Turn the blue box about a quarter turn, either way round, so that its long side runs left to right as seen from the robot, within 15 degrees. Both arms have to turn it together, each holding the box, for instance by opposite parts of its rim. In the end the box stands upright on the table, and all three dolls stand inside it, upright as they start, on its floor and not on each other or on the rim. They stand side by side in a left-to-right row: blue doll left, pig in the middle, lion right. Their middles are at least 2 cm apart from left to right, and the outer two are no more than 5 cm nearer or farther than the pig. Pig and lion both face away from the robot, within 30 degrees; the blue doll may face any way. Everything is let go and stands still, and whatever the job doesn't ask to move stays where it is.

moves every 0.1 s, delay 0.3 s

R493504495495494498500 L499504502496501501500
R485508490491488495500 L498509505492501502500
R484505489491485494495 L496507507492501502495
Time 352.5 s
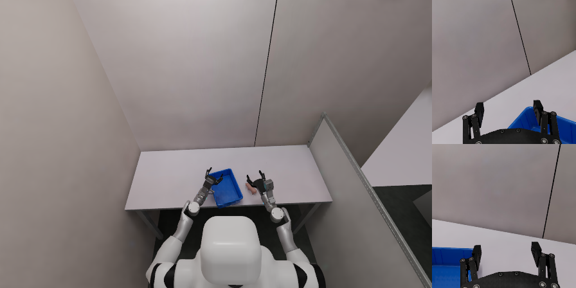C549 R548754414468495595595492531073e589762273 L493757422548497587585524454073e424761291

R484504490491485494495 L497506507492502502495
R485504490491486492494 L497507507492502502494
R483504490491485492500 L496507507492501502500
R482503490492485492495 L496508507491501502500
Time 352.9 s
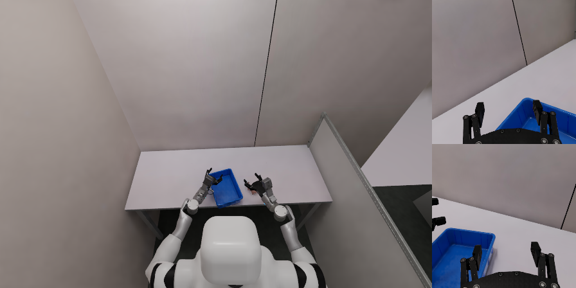C549 R541759410453510588587492548071e595760275 L492762423550508586584521449070e423760293

R484505490493486491500 L496508507491502503500
R484507490493485490500 L495508508492502503495
R484507490493485490500 L495508508492502503495
R484506491494486489495 L497509507492502503494
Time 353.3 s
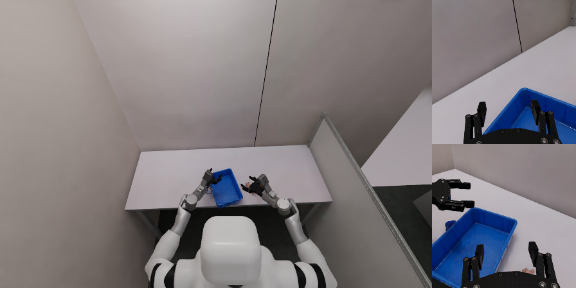C549 R534762405437527573574491567065e602755282 L492766425552521583582517445066e422758297

R484506491495486489495 L497508507492502503500
R484506490495485489494 L497509506491503503500
R484507491496485488500 L497508507492503504500
R484507491497486488500 L497509507492502504495
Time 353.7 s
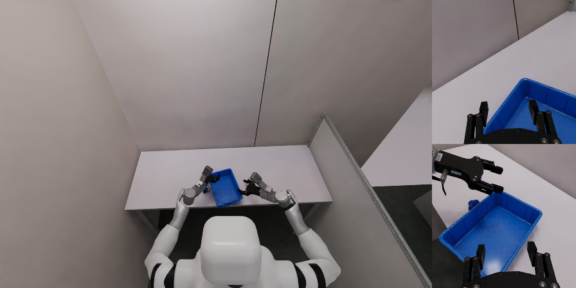C549 R527766400429544554556490582061e607749292 L490770428553533578579513440060e422756303

R484506491497486488500 L497509507492502503495
R484507490497485487495 L497509507492503503494
R483506491498485487495 L497508507492503504500
R483506491499486488494 L497508507492502504500
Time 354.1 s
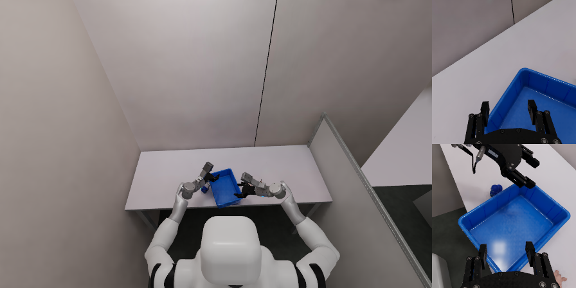C549 R520770395428560535536489593057e608743304 L489774430554545571576510436056e421752310

R483506491500486488500 L497508507492502504500
R483507490501485487500 L498509506492503505495
R483507490501485487500 L498509507492503505495
R485506491502487488495 L498507507493503504495
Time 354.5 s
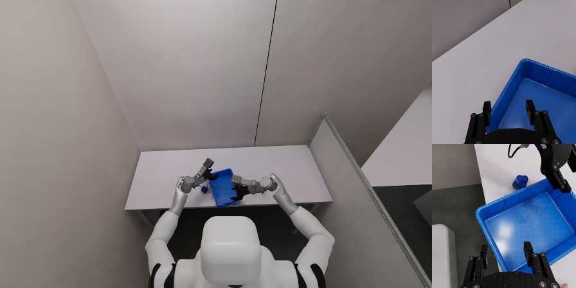C549 R513774390434573517513488598051e605736316 L488778432554556563573506432052e422747317

R487505493502489490495e490477522 L498506506494503503500
R489504494502491493500e493477519 L498505505496502503500
R496502500502495495500 L499503503498501502500
R496501499501496496500 L500502501498501502500
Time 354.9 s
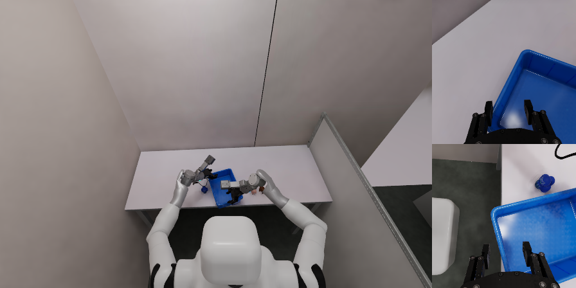C549 R507777385445584506491487599047e599730326 L488782434553566553570502428046e424742324

R496501498501495496500 L499503501497501502500
R494502497502494496500e495485510 L499503502497501502500
R495502498502495496500e496482511 L499503503497501502500
R496502498502495495500 L499503503
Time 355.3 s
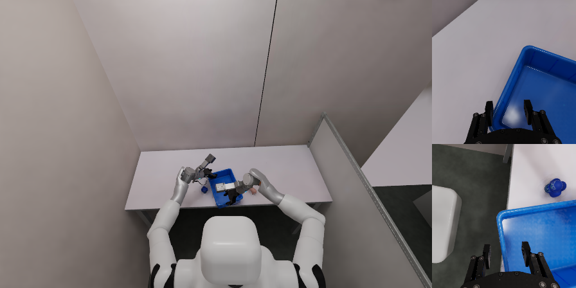C549 R504779384451587503482487598046e597725331 L487783435552570550568501427046e425739327

R496501498502496495500 L499503502498501501500
R497500499501497497500 L500502501
hold
R501500502
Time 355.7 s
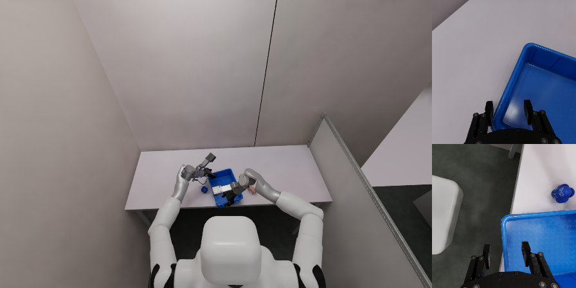C549 R502780382456590501474487596046e595720334 L487785436551572546567500426046e426737330

hold
hold
hold
hold
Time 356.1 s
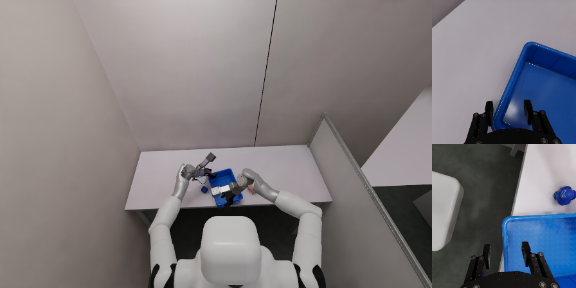C549 R501780382457590500472487595046e594719335 L487785436551573546567500426046e426736330

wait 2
R501504501503501493500 L503504502
R502508501505502486500 L506508505
R499508498505502484500 L508511506
R500508499506502483500e475474516 L508512506
R501508500506501483500e472471516 L507511506500499501495
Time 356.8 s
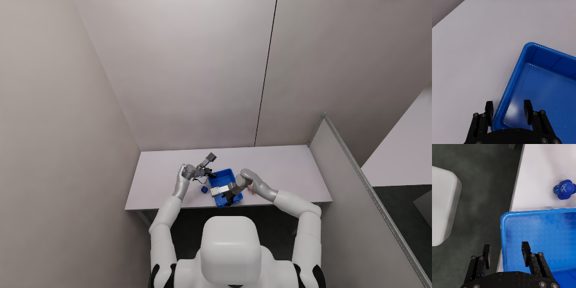C549 R503782383464593503473486595046e591717336 L488786437551573546567500426046e428736331

R503507503506501482500 L506510506500499501495
R502509503506502483500 L505507505
R502510502506502483500 L504507504
R502511502504502488489e470483505 L503506504
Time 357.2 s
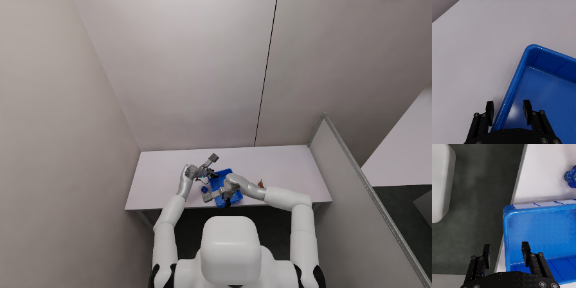C549 R503785382489599511473487595046e581709342 L491790439550573546567500426043e432736333

R501511503503501493489e480486503 L502504503
R505509506503501495493 L501502502
R503508502501500496500 L501502502
R501506501
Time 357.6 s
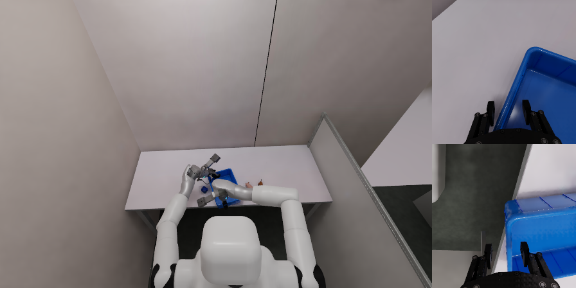C549 R503790383508598516473487595039e569703346 L493793441550573546567500426041e435735334

R500506500500500499493 L500502501
R501507500500500500493e498497500 L500502501
R501509499e498498500 L501502502
R502506502 L501502502
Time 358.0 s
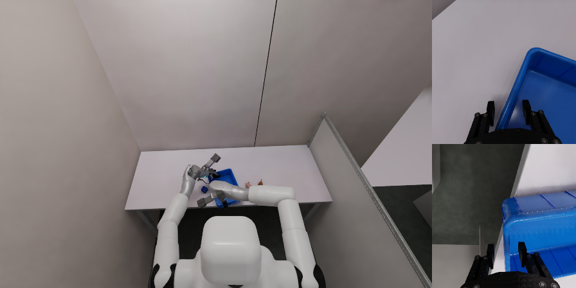C549 R505792384513597518472486595034e565702346 L493794441550573546567500426041e436735335

R500503501500500500471 L500501501500500500460
R500503499500500500471 L499500500500500500460
R500502498499500500484 L500500500500500500473
R499502499500500501491 L500500500500500499477
